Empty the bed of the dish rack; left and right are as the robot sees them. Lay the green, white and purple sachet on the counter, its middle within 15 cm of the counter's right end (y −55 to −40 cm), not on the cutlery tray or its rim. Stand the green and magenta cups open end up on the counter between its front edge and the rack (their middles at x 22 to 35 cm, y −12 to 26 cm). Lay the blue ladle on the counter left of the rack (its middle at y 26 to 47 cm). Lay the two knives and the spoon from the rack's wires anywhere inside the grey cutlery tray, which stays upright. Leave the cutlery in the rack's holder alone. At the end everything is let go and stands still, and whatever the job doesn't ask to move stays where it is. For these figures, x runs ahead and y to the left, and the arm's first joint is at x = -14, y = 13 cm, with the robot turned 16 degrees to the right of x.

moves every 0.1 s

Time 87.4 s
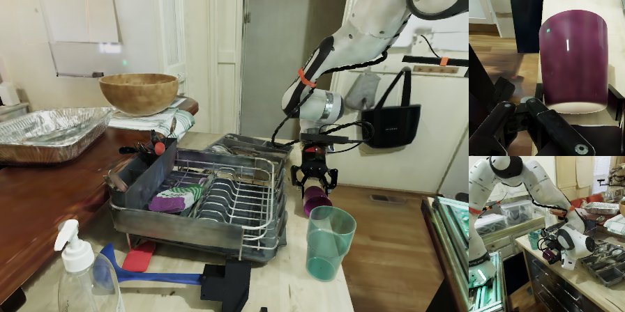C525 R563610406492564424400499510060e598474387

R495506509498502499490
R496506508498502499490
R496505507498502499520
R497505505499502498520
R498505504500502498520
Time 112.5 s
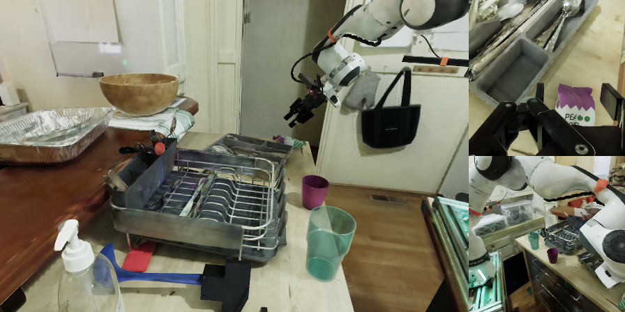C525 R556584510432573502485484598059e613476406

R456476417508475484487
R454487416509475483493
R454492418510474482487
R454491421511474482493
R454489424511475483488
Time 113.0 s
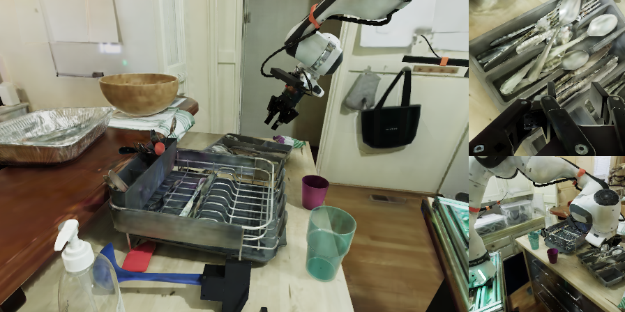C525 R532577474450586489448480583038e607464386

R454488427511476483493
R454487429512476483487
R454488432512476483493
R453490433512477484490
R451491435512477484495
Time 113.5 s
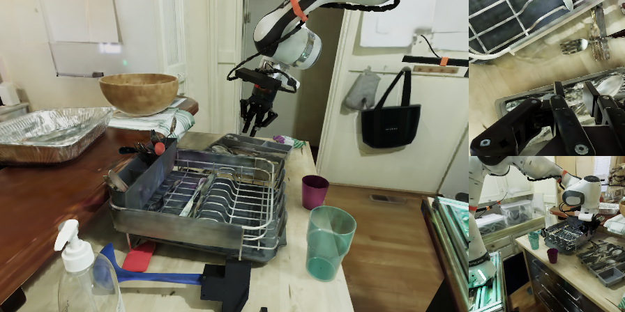C525 R511573442470594487421483559021e603461371

R448494438512478485494
R446498439512479485500
R444504439511480485500
R442510440511481485500
R442516443511481485500
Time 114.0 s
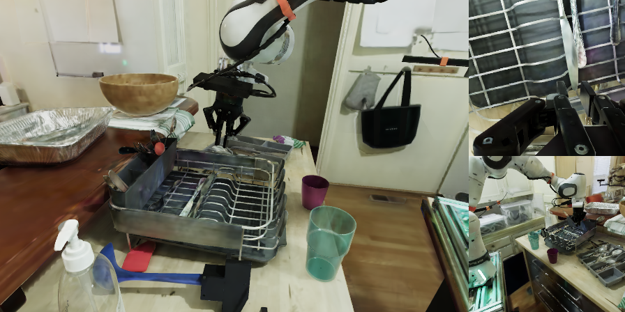C525 R492571411486599491406490533017e597464359

R442519445511482485500
R452529457510486487500
R460538468509489489500
R475551482507494492500
R485560491506496494500
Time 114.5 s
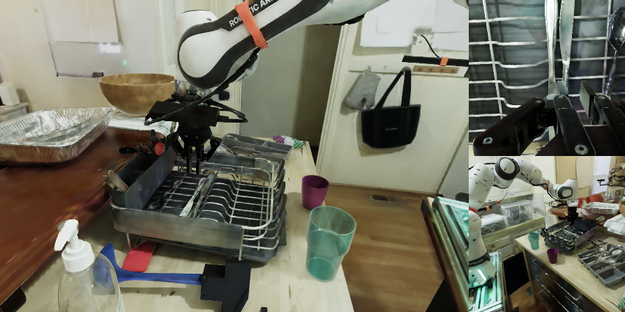C525 R478582390497600495402498518017e586476353

R492555501505498495500
R492548505505499497500
R492530508504500498500
R491516508504500499500
R491507508503500500500
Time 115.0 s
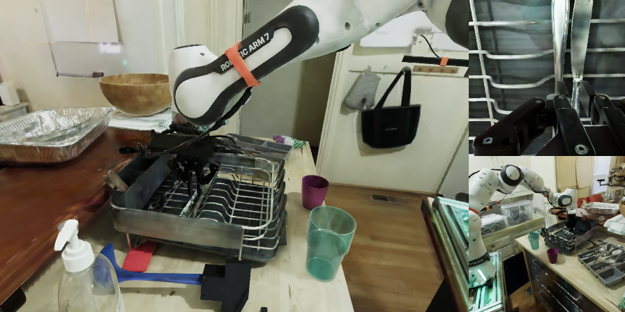C525 R478595389500600498401501517017e582484352

R491503508
R492504508
R493504508
R494505507
R496505506
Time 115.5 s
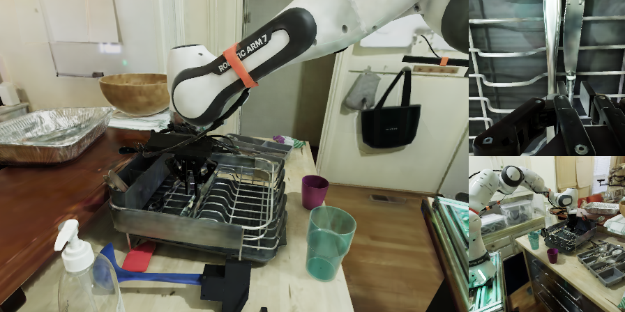C525 R476595390499600499401499517017e582485352

R498504504
R500501503
R501499502
R502497501
R503497500
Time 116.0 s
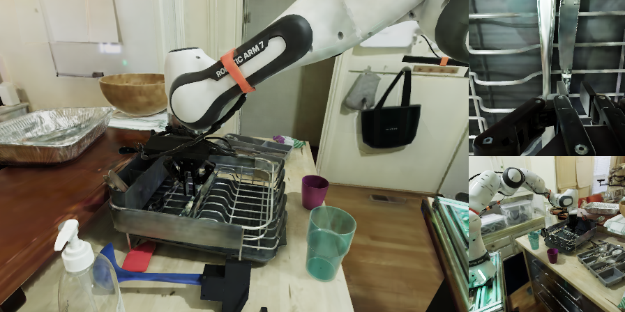C525 R475596391499600500401499517017e581487352

R503498499
R504499498
R503499498
R502499498
R502498499
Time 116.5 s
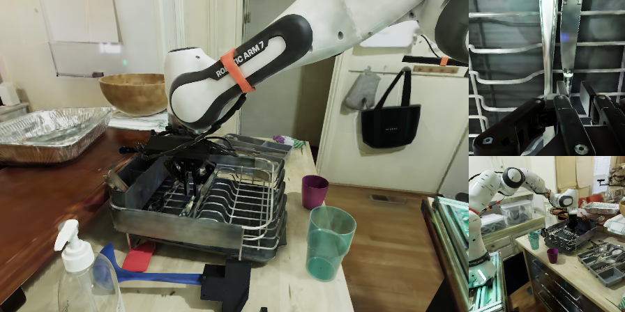C525 R476596391500600500401500516017e581487352

R501498499
R501498499
R501498499
R501498499
R501499499
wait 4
R501502500
R500504501
R500507501
R500510501
R500512501
R499514501
R498516501
R497517501
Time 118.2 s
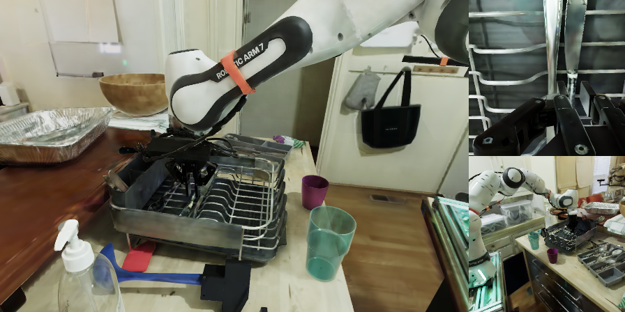C525 R477597391501600500401501517017e581487352

R496515501
R495512501
R494511500
R494511500
R494510500
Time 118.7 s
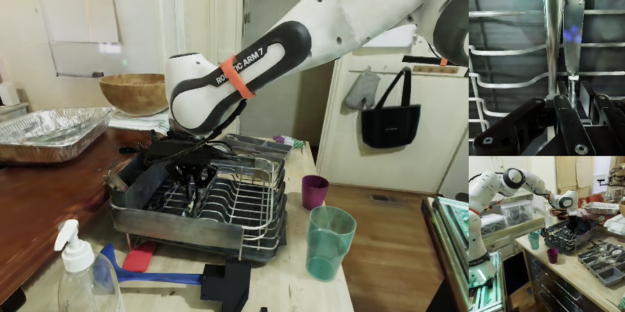C525 R477599391501600501401501516017e580488352

R495508501
R497505501499501501483
R498503501499501500483
R498501500499501500485
R498500499499500500489
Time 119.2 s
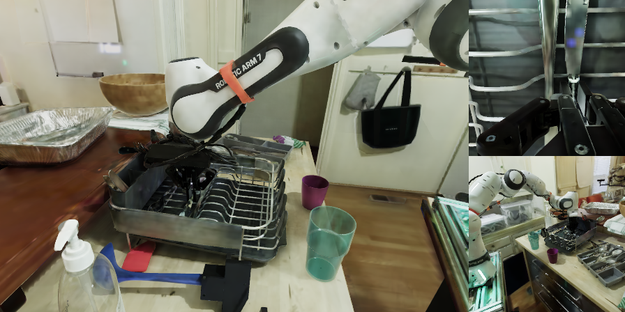C525 R476601392500600501401500517011e580489353

R498500499499500500489
R499500499499500500489
R500500500
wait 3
R500487502
R501473504
R501450505
